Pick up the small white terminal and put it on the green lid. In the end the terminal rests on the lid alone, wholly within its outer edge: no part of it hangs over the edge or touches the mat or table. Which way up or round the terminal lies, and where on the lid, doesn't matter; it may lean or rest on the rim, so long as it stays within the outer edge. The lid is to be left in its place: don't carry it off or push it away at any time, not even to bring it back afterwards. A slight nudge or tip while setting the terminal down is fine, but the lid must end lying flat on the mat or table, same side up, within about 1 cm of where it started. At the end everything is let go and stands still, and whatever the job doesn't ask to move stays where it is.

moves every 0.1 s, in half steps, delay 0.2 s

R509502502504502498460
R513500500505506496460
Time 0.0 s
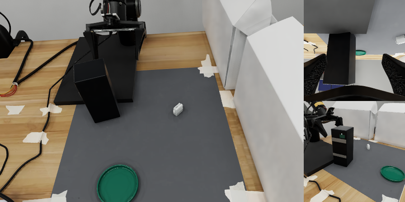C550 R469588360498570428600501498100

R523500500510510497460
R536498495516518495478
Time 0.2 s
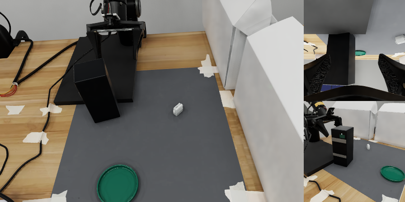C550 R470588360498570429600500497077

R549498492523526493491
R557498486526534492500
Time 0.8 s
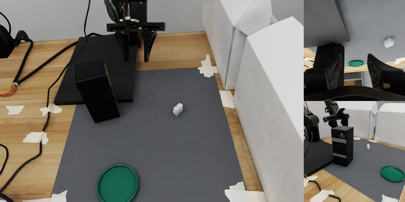C550 R483589359493583445598494479046

R563520468534534488500
R558526461534534488500
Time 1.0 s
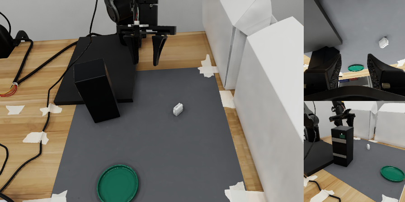C550 R489590356492588453595493470046

R553526457534534488500
R547530453535532487500
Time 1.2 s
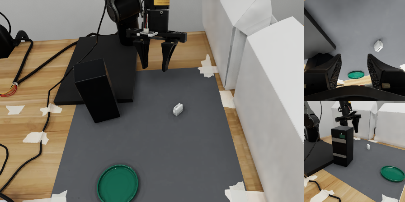C550 R494592353491592462592493462046

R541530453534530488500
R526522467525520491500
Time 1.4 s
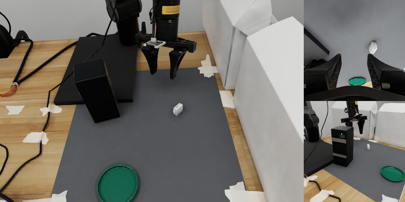C550 R499594349492595471587493452046

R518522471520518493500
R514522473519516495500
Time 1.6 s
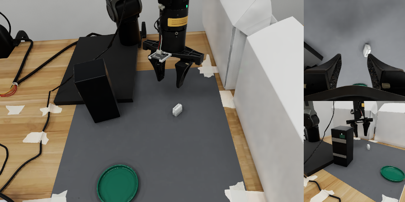C550 R503596345494598480583494444046

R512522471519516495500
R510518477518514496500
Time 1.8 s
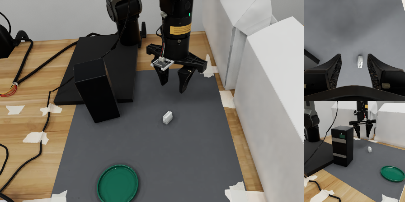C550 R505598343495599485580495440046

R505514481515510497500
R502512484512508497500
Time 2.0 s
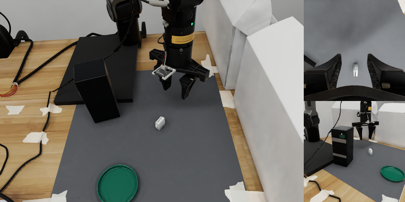C550 R506600340496599490577497436046

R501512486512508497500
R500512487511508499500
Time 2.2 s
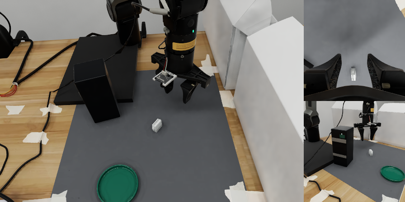C550 R507601338497600494575498434046

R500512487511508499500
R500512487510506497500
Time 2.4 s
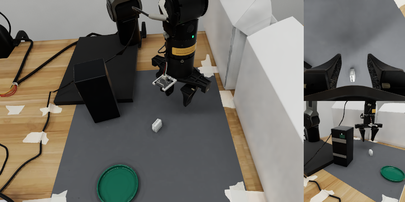C550 R507602337498600496573499432046

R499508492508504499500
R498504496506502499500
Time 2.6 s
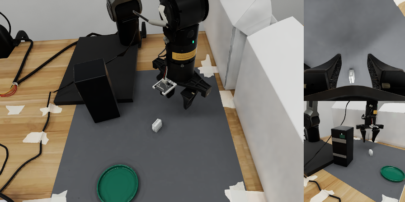C550 R507603336499600499572500430046

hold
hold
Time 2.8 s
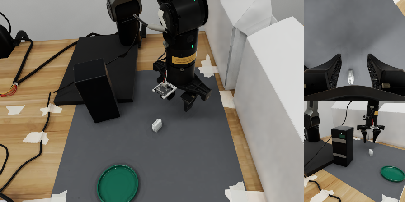C550 R507603335499600500571501430046

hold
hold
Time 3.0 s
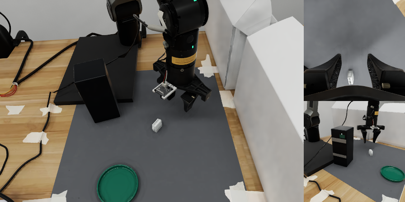C550 R507603335499600500571501430046

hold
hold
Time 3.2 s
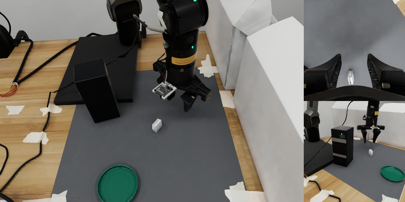C550 R507603335499600501571501429046

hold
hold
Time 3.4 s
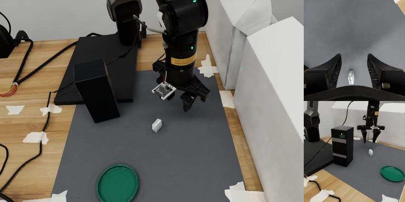C550 R507603335499600501571502430046

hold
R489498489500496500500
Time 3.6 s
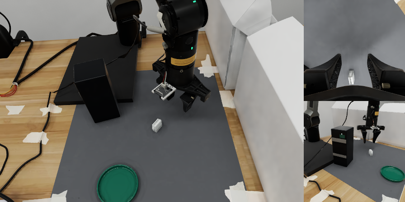C550 R507603335499600502571502430046

R477494480500494500500
R458492465500488500500
R447492457500484500500
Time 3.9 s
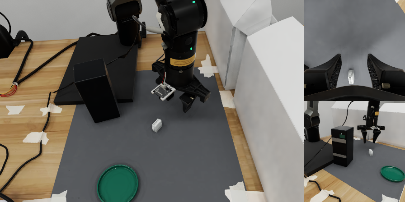C550 R506603334499600502572502430046

R460494467500486500500
R465506470500488500500
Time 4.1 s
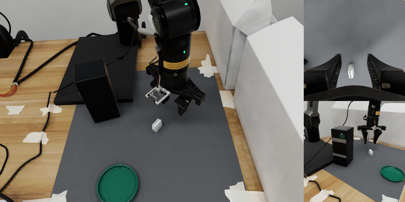C550 R503603331499600502574502432046

R470516474500488500500
R468520473500490500500
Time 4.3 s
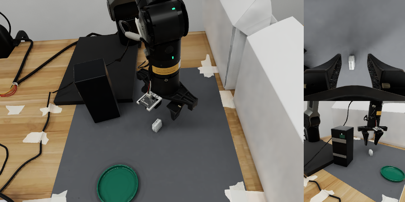C550 R499602328499600502576502435046

R474516478500492500500
R488518483
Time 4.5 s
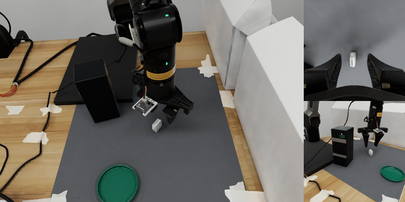C550 R496604327499600503578502437046

R499520489
R502520491
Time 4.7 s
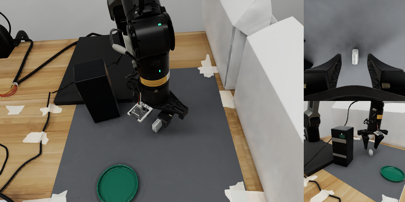C550 R494605325499600504579503439046

R503520492
R502520494
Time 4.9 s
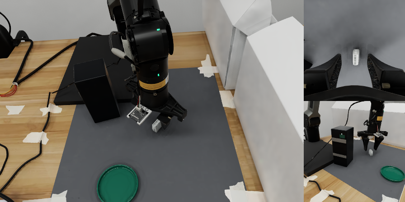C550 R493607325499600505580504439046

R501522498
R500524500
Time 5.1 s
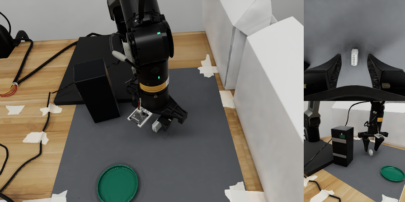C550 R494608324499600504580503440046

R499520502
R500512500
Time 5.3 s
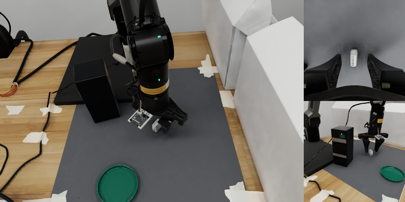C550 R494609324499600504580503440046

R500508500
R500506500
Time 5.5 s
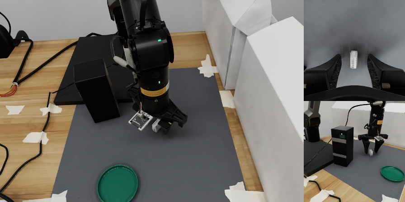C550 R494610324499600504580503440046

R500506500
R500506500
R500506503
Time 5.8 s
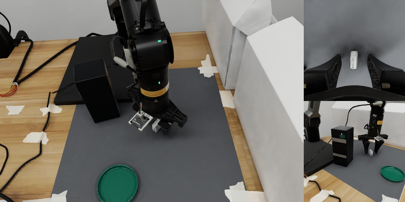C550 R494610324499600504580503440046

R500504503
hold
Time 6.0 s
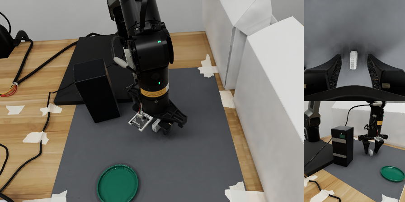C550 R494611324499600503580503440046

hold
hold
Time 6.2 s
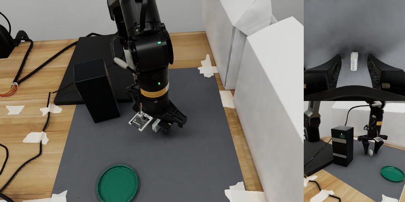C550 R494611324499600503580503440046

R500498500500500500460
R500498500500500500460
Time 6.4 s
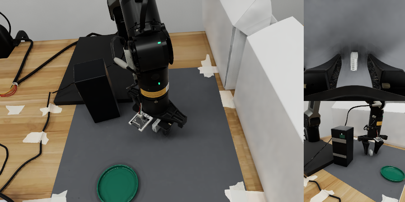C550 R494611324499600503580503440046

R500498500498500499469
R500498500500500500488
